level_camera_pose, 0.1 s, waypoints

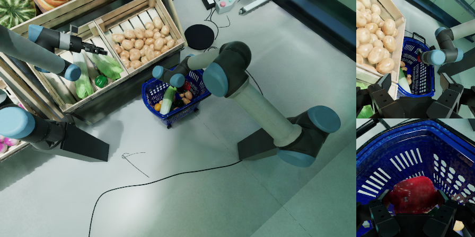R 55 1120 636, 59 79 14, -8 22 -97, 74. L -384 769 639, 81 57 16, 51 -54 -67, 81. Camera 1475, 0 94 33, 100 0 0
R514780409559579514492522403074 L404692410581557516551446433081

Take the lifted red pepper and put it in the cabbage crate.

R507774409549585518496523403033 L404692410581556515550446432081
